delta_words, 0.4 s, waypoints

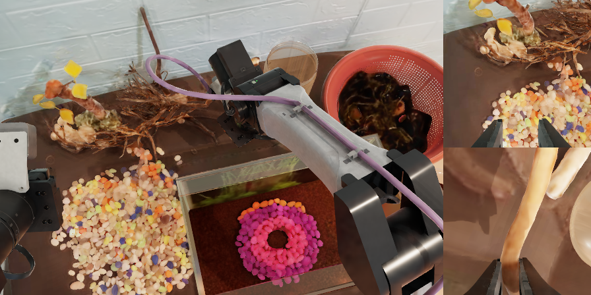R 51 703 347, 1 94 33, 78 -22 59, 10. L -247 519 172, -3 72 69, 100 0 5, 22. Camera 754, 0 92 38, 100 0 0

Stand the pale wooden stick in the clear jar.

R right 20 up 80 tipaway 8 ccw 11 tipright 12 close 7 L right 0 tipaway 0 open 1
